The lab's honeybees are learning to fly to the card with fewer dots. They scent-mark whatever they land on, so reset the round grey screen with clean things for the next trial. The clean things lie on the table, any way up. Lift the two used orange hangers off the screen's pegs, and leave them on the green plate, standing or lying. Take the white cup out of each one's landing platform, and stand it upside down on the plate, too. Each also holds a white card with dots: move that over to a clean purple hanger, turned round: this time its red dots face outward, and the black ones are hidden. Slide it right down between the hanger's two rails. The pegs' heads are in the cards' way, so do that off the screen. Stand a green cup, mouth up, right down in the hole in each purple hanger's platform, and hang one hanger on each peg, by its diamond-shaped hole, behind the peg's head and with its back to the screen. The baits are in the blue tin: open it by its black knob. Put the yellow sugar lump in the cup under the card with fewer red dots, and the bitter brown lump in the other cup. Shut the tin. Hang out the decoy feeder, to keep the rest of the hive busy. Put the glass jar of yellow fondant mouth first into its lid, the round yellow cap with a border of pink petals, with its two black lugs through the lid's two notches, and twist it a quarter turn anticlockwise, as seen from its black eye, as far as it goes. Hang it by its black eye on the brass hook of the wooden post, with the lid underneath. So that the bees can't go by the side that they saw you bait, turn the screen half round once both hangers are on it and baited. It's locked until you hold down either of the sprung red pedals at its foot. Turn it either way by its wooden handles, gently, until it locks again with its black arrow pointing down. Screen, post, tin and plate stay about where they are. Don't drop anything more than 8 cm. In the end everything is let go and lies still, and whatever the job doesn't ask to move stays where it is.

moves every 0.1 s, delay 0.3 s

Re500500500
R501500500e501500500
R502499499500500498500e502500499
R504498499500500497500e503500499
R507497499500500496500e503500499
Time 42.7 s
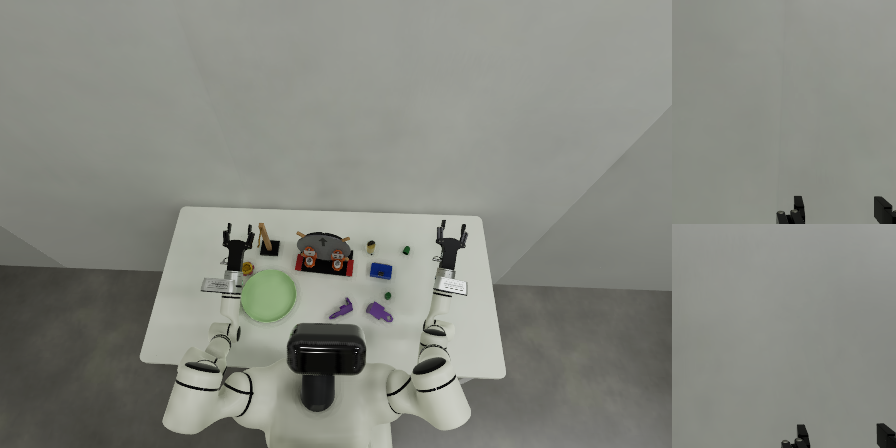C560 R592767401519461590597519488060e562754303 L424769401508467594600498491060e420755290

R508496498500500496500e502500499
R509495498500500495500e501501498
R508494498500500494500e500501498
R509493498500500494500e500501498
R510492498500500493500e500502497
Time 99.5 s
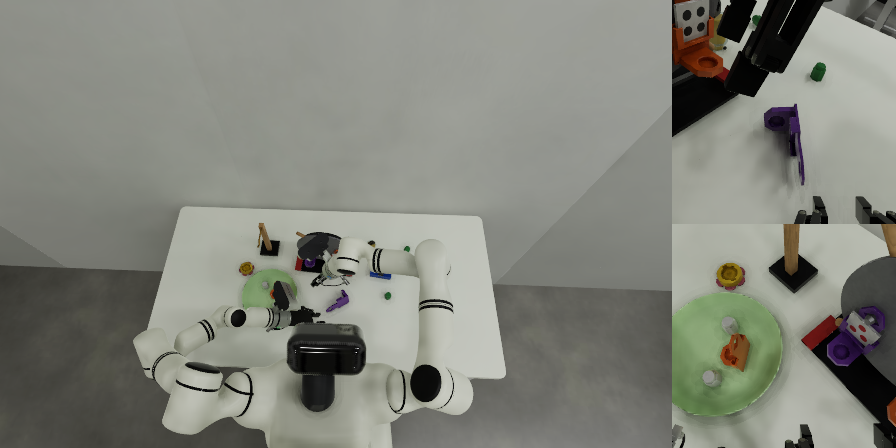C560 R489798366474595517568506573055e557702337 L488820340571569517544476414027e394739294

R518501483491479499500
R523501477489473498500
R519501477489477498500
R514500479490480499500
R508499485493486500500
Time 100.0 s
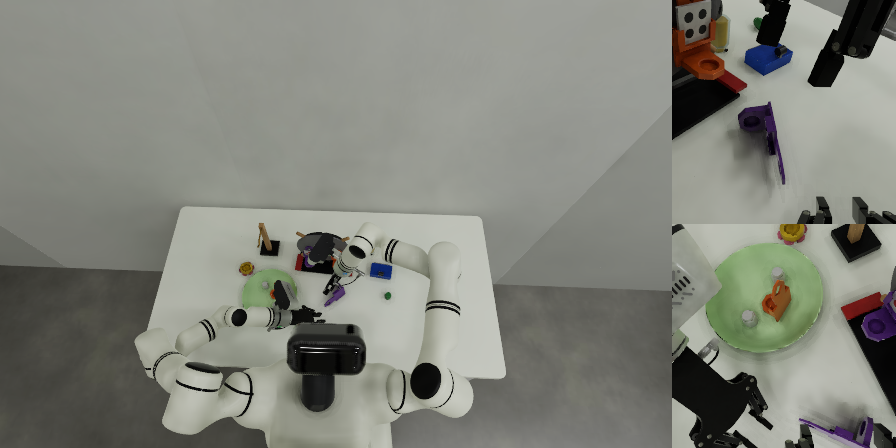C560 R497798359473596494536515592055e562704337 L488820340571569517544476414023e395740294

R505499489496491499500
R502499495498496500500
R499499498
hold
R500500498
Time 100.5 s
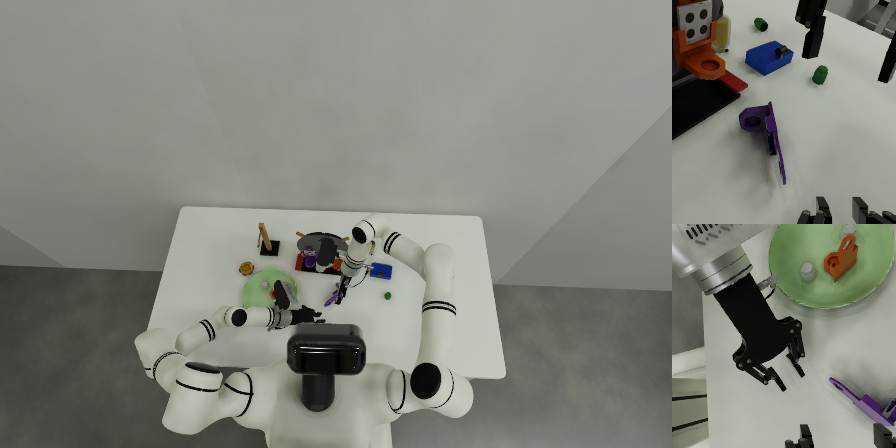C560 R502798353477595479515525596055e559706337 L488820340571569517544476414023e395740294

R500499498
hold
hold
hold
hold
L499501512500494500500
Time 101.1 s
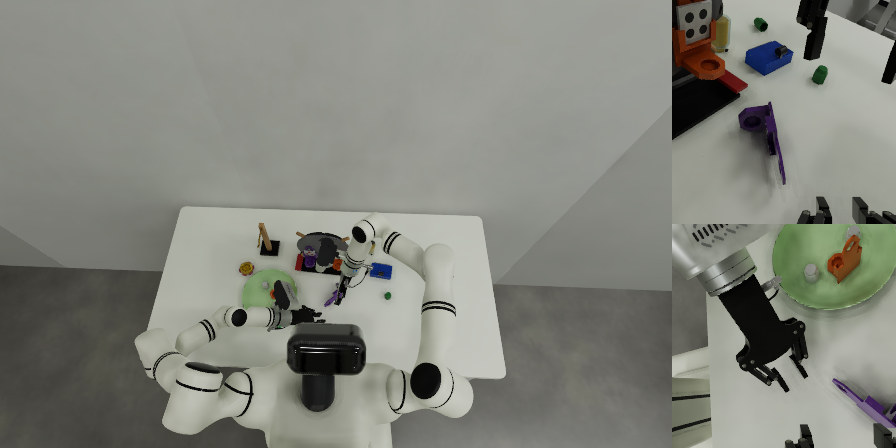C560 R502798353477595478515525596055e559707337 L488820340571568517544476414023e395740294

L498501524500488500500
L500503530501487500500
L503505531501487501500
L509509521501492501500
L514511512
L513512506
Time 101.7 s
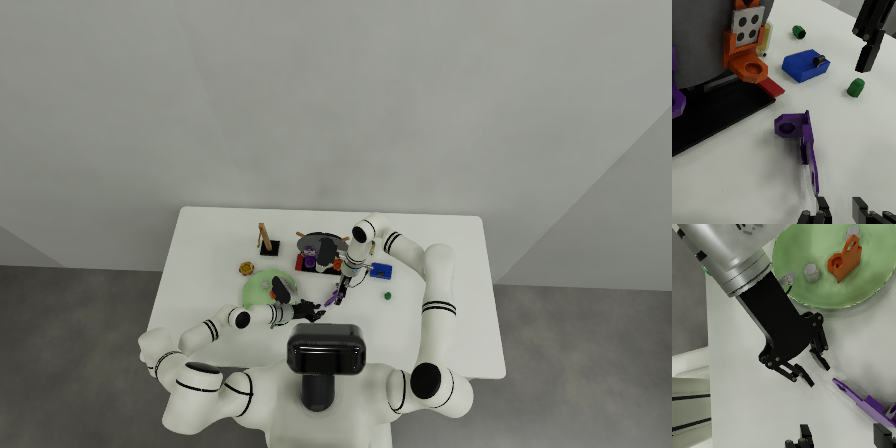C560 R502798352477595478515525596055e559707337 L487822351566569530561474425023e397741295

L512510506
L509507504
L506504503
L503502502
L502500501
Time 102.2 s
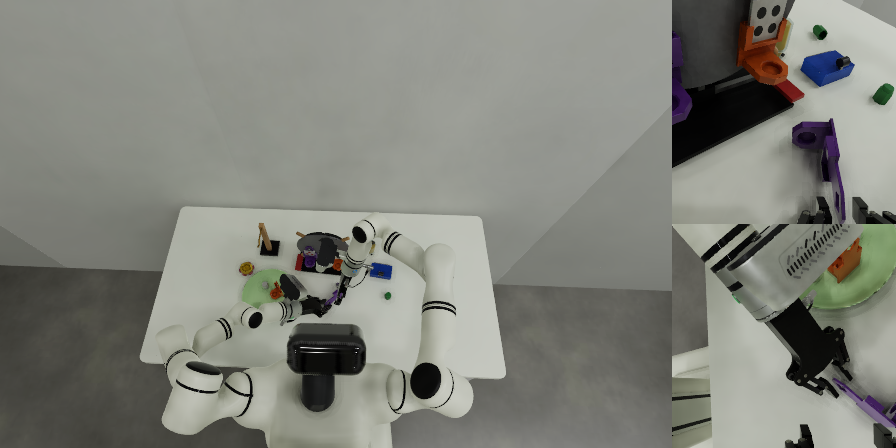C560 R502798352477595478515525596055e559707337 L493828355565569532562476425023e404745298

hold
hold
hold
L500499501500501500477
L500499501500501500477
